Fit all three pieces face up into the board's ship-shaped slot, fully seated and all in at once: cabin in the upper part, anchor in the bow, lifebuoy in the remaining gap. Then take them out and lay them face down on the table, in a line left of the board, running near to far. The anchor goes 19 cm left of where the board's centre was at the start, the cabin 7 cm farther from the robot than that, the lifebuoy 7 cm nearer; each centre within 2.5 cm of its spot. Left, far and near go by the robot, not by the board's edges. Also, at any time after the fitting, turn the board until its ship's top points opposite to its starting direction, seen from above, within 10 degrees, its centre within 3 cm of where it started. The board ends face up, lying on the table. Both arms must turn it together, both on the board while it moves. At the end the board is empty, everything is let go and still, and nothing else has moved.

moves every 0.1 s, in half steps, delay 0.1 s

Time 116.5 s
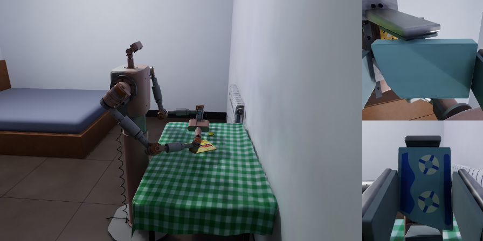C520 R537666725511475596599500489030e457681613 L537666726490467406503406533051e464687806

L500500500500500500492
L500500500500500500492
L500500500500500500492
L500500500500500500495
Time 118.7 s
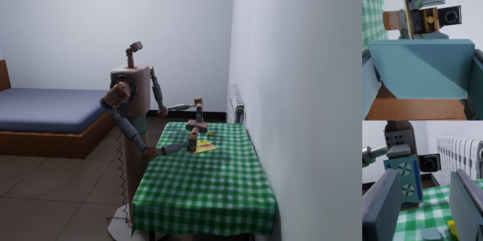C520 R538670714525497597596515475025e454681593 L536674732489498401500400502047e464685819

R504518477481512512492 L496522517526500497500
R504518477481512510492 L496520515524500495500
R504520479481512510492 L496522515524500495500
R504522479479512512493 L496522517526500497500
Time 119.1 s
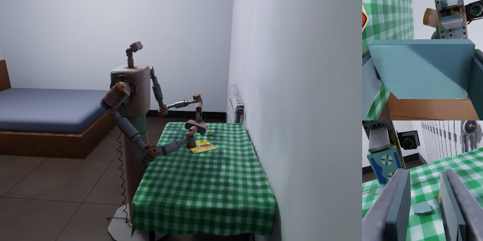C520 R540674710534512593591522464014e457676582 L535679735489516402498401484047e464683825

R504520479479510510494e517476470 L494522517526500495500
R504518479479510508495e507490489 L496520515524500495500
R508518477481512510495 L496522517526500497500
R506518477481510510500 L496520515524500497500
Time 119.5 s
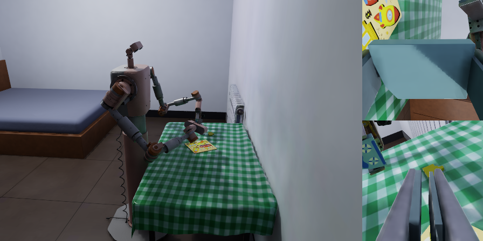C520 R540679706539529587585526454000e461672576 L534684738490534406497406466047e466681831

R506516477479510512500 L494522517526500495500
R504518479479512512500e504504518 L496524519528500495500
R504514483481510510500e499512524 L496520517524502495500
R506512481483512512500 L496518515522502496500
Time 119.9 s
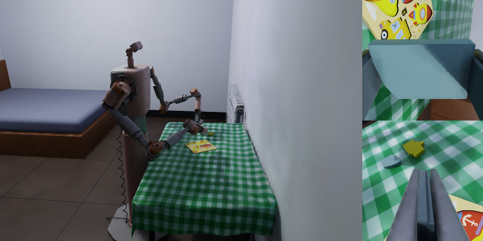C520 R542683700542545578578526443000e464669577 L533688742491550414495414450047e468678835

R504516481483512514500 L496520517524500497500
R506516481483510512500 L496520515524500497500
R506514481481510514500 L496522515524500495500
R506514479479512514500 L494522517526500495500
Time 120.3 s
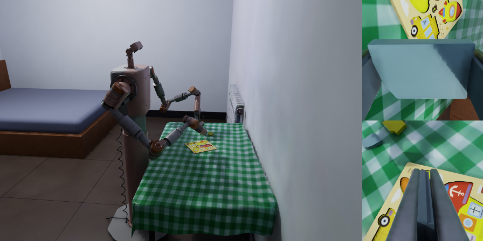C520 R542688696542560568569527433000e467669580 L532693745493565424493424436047e471676837

R506512481481512512500e519494526 L494520517524502497500
R506514481483510512500e515498530 L496518515524502497500
R504518481483512514500 L498520514524500497500e517494494
R504520481483512514500 L496520515524502495500e515494492
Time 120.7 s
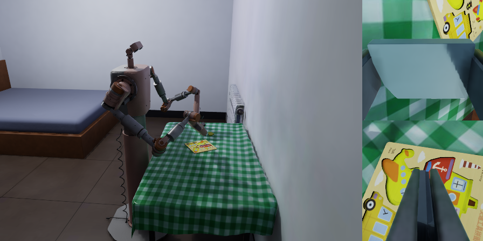C520 R543691692541572555560524424000e472666585 L532697749494578437492437423047e475673838

R503510490489506507500 L497512508514500498500
R505510487489506509500 L497512508514500498500
R504516481483510514500e512498537 L498518514522500498500
R506518481481512514500e511500545 L496520517524502497500
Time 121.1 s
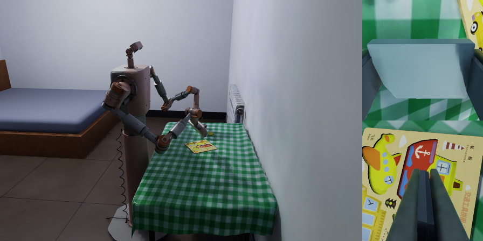C520 R544694688538581544554519418000e476664589 L531701752495586448492448415047e477672837

R504514485483512514500 L496520517524502495500
R504518481481512514500 L496520517526500495500
R504516479483512514500 L496520515526500497500
R504518479484512516500e511494545 L496518515524502497500
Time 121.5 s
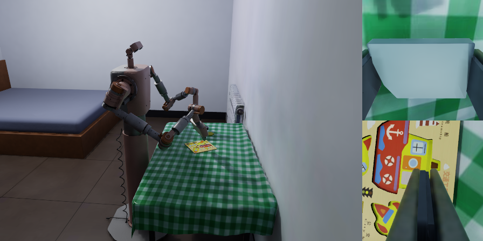C520 R544698684533589531544514411000e479662598 L530705755497593465490464407047e481671836

R506518479482512516500e510496551 L496520517524502497500
R502516484483512514500 L496520517524500497500
R501510492491506507500 L497510508514500498500
R503510494493504507500 L498510504510502499500
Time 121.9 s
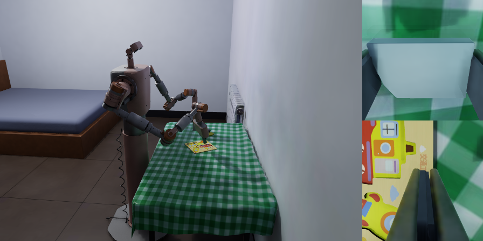C520 R545701680526595518536508407000e482660605 L529708758499598478489478403047e485669833

R503516488489506509500e501500530 L499514508512500499500
R503516488489506509500e500500534 L497514508514500498500
R501512494493508507500 L497512508514500498500
R499514492493506507500 L497512506512500499500
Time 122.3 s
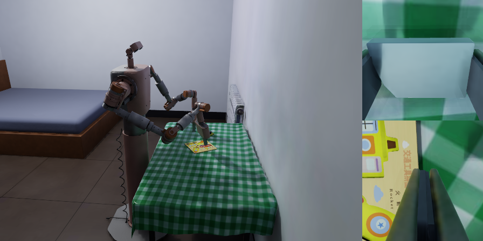C520 R545704678521597510532503405000e483659609 L529711760500599488489488401047e486669831

R501512492493504507500 L499512506510500499500
R502506496496502502500 L498506504
R500506498496502502500 L500506504
R500508498e494506517 L500510504504500500500
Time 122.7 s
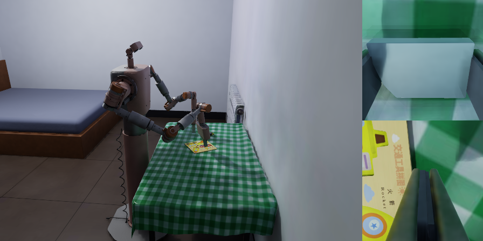C520 R545706677518598506530501405000e483659612 L529712760500600492489492401047e487669830

R500508498498502502500e492508517 L498510502
R500508498498504502500 L498510502504500500500
R500508498 L500508502
R500508498 L500508502502500500500
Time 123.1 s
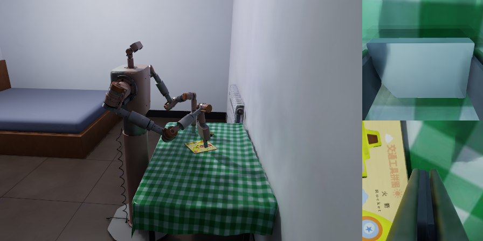C520 R546707676517598504528499404000e483659614 L529714761501600495489495401047e487669830

R500506498498500502500 L500508502
R500506498 L498506502504500500500
R502504498498502502500 L498506502
R500504498e495504513 L500506500
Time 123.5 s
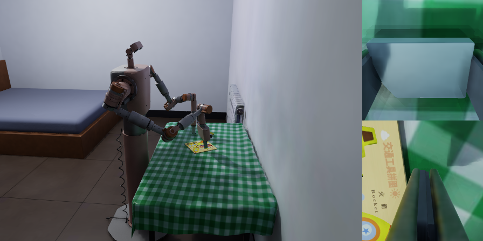C520 R545709676516599503527499404000e482659614 L528716761501600496489496401047e487670829

R500504500e493506513 L500504500
R500504502 L498504502502500500500
R500504500498502500500 L500504502
R500504498 L500504500
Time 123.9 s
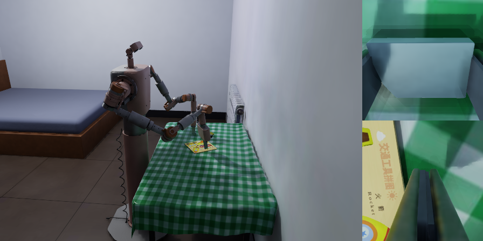C520 R546709675516599502527498404000e482660616 L529716762501600497489497401047e487670829

R500504500 L500504500
R500504500 L500504500
R500506498 L500506500
R500506498 L500506500
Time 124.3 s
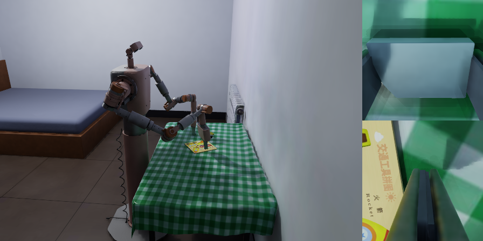C520 R546710675516599502527498404000e482660616 L529717762501600497490497401047e487670829

R500506498 L498504500
hold
hold
hold
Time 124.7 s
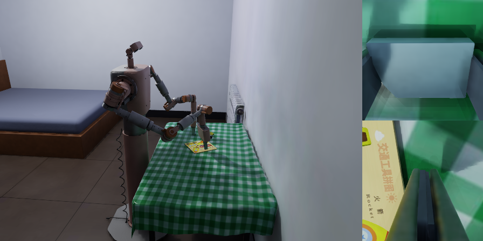C520 R546710676516599502527498404000e482660616 L528718762501600497490498401047e486670829

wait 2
L500502500500500500515
L500502500500500500515
L500500500500500500505
hold
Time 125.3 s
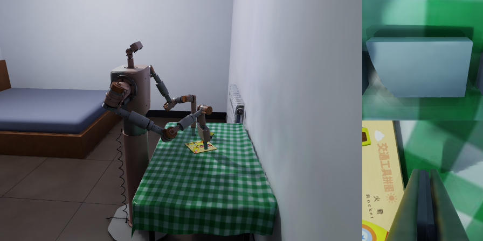C520 R546710676516599502527498404000e481660616 L528718762501600497490497401062e487670829

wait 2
L500488500
L500476500
L500482500
L503486488500496500495
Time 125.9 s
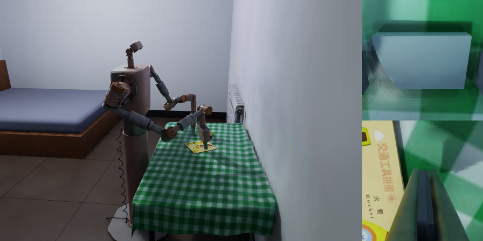C520 R546710676516599502527498404000e481660616 L528716762501600498489498401062e487670828

L502488478500492500495
L503486473500490500492
L503486473500490500492
L501486474500490500492
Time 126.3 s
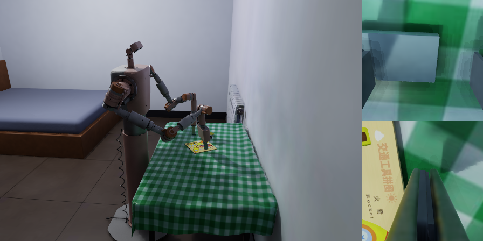C520 R546710676516599502527498404000e481660616 L529713757501600497496497400052e489670823

L501488474500490500492
L501488474500492500492
L501488476500492502492
L501492474500490500492
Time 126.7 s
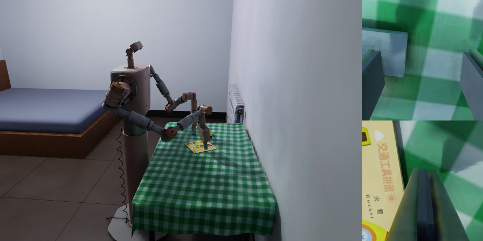C520 R546710676516599502527498404000e481660616 L529710752501600498503498400040e491670817

L503494472500490500492
L503494472500490500492
L503494472500490500492
L501494470500490500492e498508460
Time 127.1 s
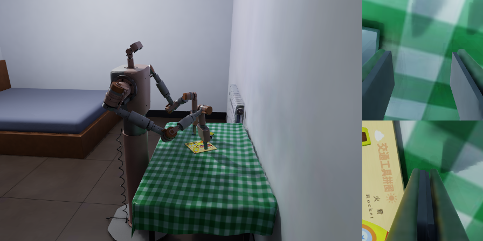C520 R546710676516599502527498404000e481660616 L529709746501600498511498401029e492671811

L501494470500490500492e498508460
L503494470500488500492
L500498482500492500492
L500498482500494500492
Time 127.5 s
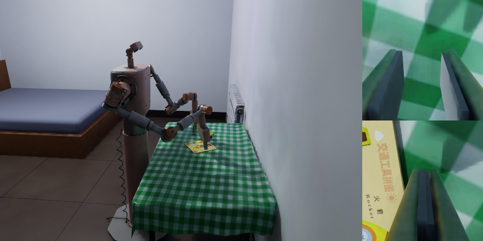C520 R546710676516599502527498404000e481660616 L529708740501600498518497402017e492671804

L501498476500490502492
L501500472500490502494
L501500474500492500495
L502500478500492500495
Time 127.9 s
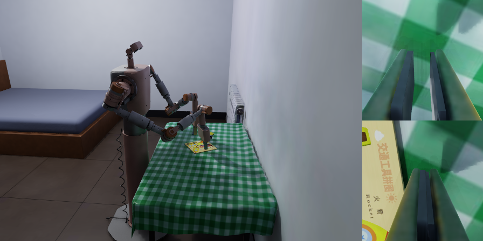C520 R546710676516599502527498404000e481660616 L529708736501600498525498403005e492671800

L502500480500492500500
L500500482500494500500
L500498482500494500500
L500500486500494500500e510492495
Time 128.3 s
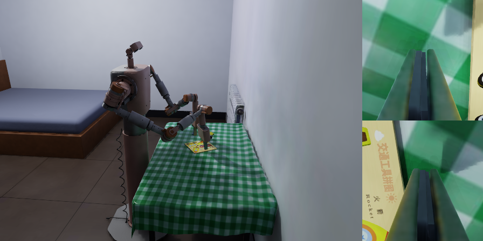C520 R546710676516599502527498404000e481660616 L530708732501600498530498405000e492671796

L501500488500496500500e512490499
L501500490
L501502492500496500500
L501504492
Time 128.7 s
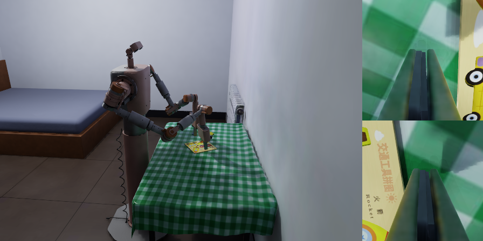C520 R546710676516599502527498404000e481660616 L530708730501600499533499406000e493670795

L501504492
L501504492500496500500
L501502494
L499502494e506494503
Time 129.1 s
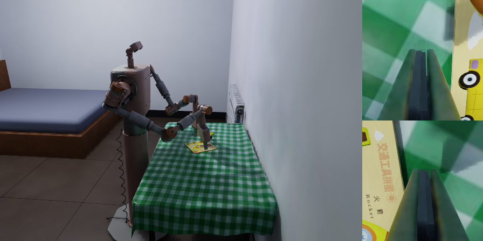C520 R546710676516599502527498404000e481660616 L530709729501600499535498406000e493670794

L499504494e507494505
L502504496500498500500
L502502496
L502502496
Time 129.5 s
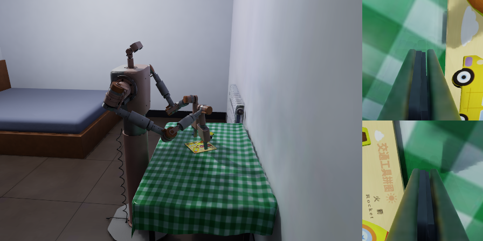C520 R546710676516599502527498404000e481660616 L530710727500600498536498407000e494669794

L500502496500498500500
L500502496
L500502496
L502502498500498500500
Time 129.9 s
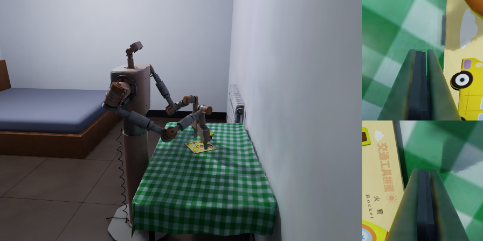C520 R546710676516599502527498404000e481660616 L530710727501600499537498407000e494669793

L502502498
L500504498
L500506500
L500504500
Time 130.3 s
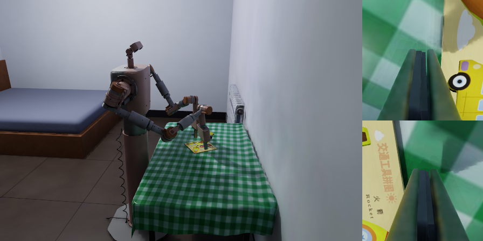C520 R546710676516599502527498404000e481660616 L530711726501600498537498407000e494670793

hold
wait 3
R498504500 L500506500
R498510500 L502512502
R498512498 L500514502
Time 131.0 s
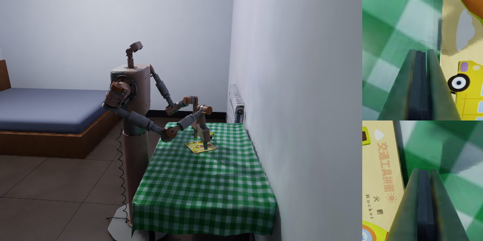C520 R545711676516599502527498404000e481661616 L530712726501600498538498407000e493670793

R498510498 L500512502
R496508498 L500510502
R498508500 L500508502
R498508500 L500508502
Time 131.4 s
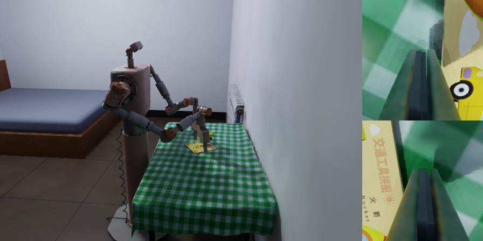C520 R545713675516599502527498404000e480662616 L530714726501600498538498407000e493670794

R498506500 L500506500
R498506500 L500506500
R500504500 L500506500
R500504500 L500506500
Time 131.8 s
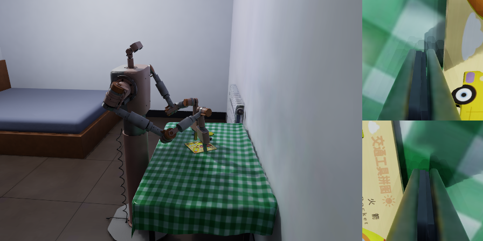C520 R545714676516599502527498404000e480662616 L530715726501600498538498407000e492671794

R500506498 L500506500
R500506498 L500506500
R500504500 L500506500
R500504500 L500504500
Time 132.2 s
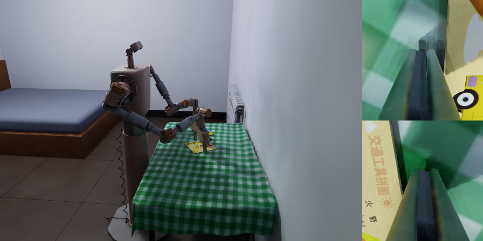C520 R545715675516599502527498404000e480663616 L530716726501600498538498407000e492671794

R500506500 L500504500
R500506500 L500506500
R500506500 L500506500
R500504500 L500504500
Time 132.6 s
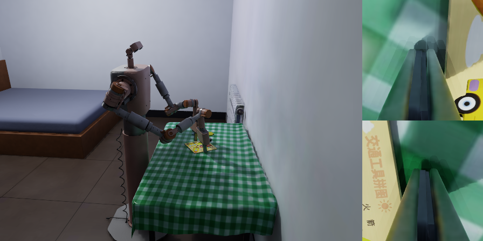C520 R545716675516599502527498404000e479663616 L530717726501600498538498407000e492671794

R500504500 L500504500
R500504500 L500504500
hold
hold
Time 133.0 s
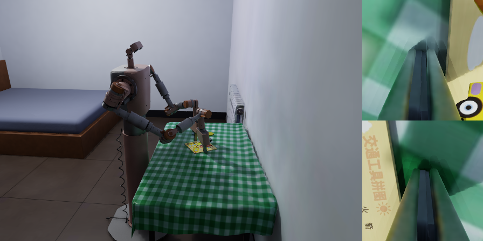C520 R545717675516599502527498404000e479663615 L530718726501600498538498407000e492671794

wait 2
R500500500500500502514 L500500500500498500513
R500500500500500502514 L500500500500498500513
R502500500500500500505 L500500500500500500505
hold
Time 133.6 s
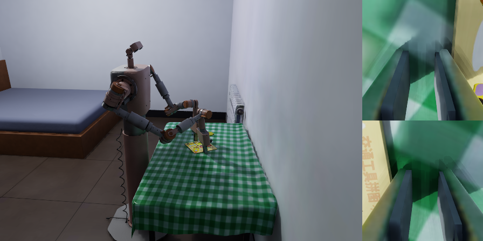C520 R545717674515599502527497404015e479663616 L530718726501600498538498407014e492671795

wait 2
R490498503500512502500 L510498503500510500500
R478496504498524504500 L523496508500522500500
R478494504498520504500 L521496508500522498500
R477496507501518506506 L525498509500522498506
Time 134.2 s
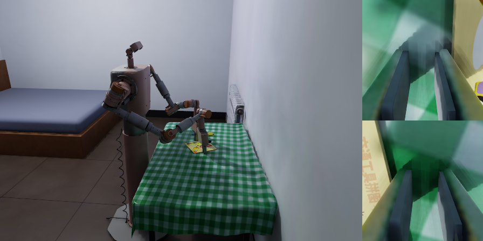C520 R542717674513599498514497401015e479663617 L533718728501600498527498404014e494669796

R475498507501522506506 L527498507500526500506
R481498508500518504500 L525496503500520500500
R479498512500516504500 L525498503500520498500e508492497
R475496513500520504500 L526498501500526498500e510490497
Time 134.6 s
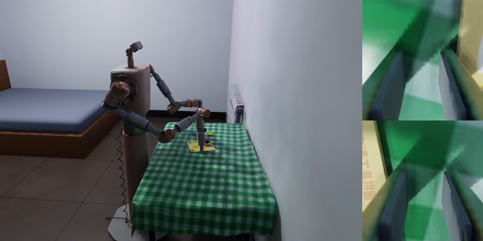C520 R538717675510599496499496400020e477664620 L538718730501600499509499400019e498666798

R481496512500516504500 L520498500500518500500
R481498514502516504500 L522498498500520500500
R478498517502522504500 L526498497500528500500
R481498514502516504500 L520498498498520498500
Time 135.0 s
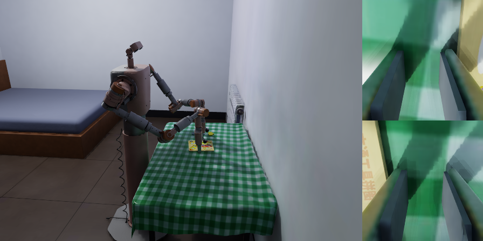C520 R533717677506600495484496401020e476665622 L544718731500600500492500400019e500664798

R482496516502514504500e503496506 L520500498498520498500e504494496
R478498519503522506500e501496508 L524500495500528500500e507492491
R482500516502516504500 L519500494500520500500
R486498518502516502500 L519498492498518500500
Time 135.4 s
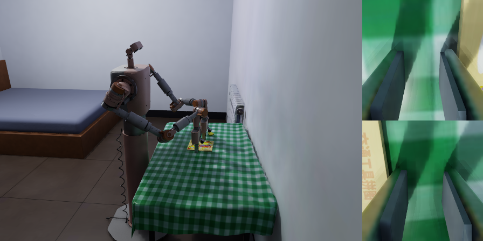C520 R529717680503600496472496404020e475666625 L548718731501600500476501403019e502661797

R480498520502520504500 L521500492498526500500
R484498518502516504500 L517500492498522500500
R484498520505512510500 L515500492500520500500
R482498522507512513500e510488503 L521500490500526500500e506490485
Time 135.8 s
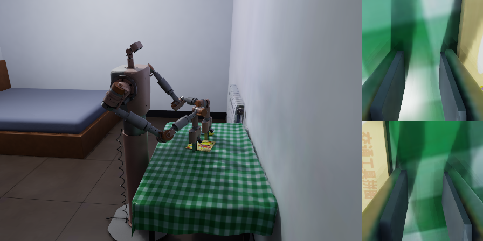C520 R525718683498600497460496408020e474666627 L552718730501600500460500408019e505658796

R486496518507508511500e512488497 L517500490498522500500e502496486
R488496517507510509500 L515500488498518500500
R484496522507516511500 L517500486498526498500
R486496522507512511500 L515498488500522498500
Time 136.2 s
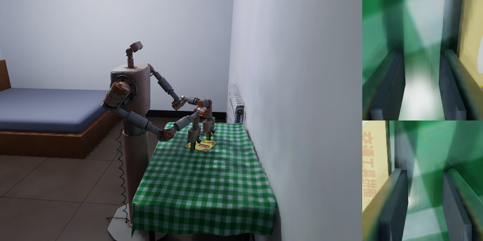C520 R522717687489599502451496413020e475665628 L556718729501600500444500417019e506656794

R488498521507518511500 L515500488500520500500
R489498525509524511500 L516500484500524500500
R488496523509520509500e504498496 L512498485498520500500
R490498521509518507500e505498489 L511500487498520500500e500498484
